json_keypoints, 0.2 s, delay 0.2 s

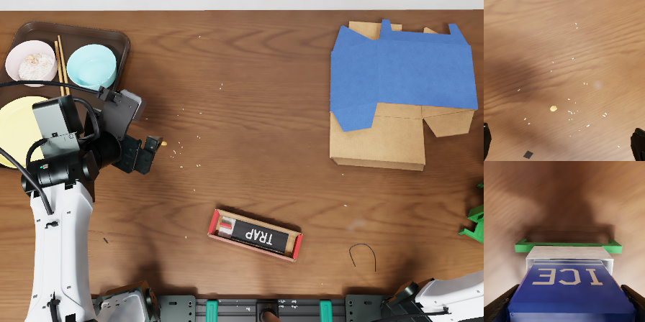R 236 -522 99, 16 -11 -98, -50 -87 1, 60. L 326 251 200, 61 -34 -72, -48 -88 1, 90. Camera 18 52 908, 33 1 -94, 0 -100 -1
{"right": {"points": [216.8, -509.3, 216.9, 256.5, -487.5, 98.7, 216.2, -557.0, 99.7]}, "left": {"points": [252.9, 292.1, 285.5, 299.7, 203.0, 200.2, 352.1, 299.2, 198.9]}}

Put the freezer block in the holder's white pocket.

{"right": {"points": [216.9, -509.3, 215.7, 259.9, -482.2, 97.6, 213.8, -561.9, 98.5]}, "left": {"points": [252.8, 292.0, 285.4, 299.5, 202.8, 200.1, 352.1, 299.4, 198.7]}}
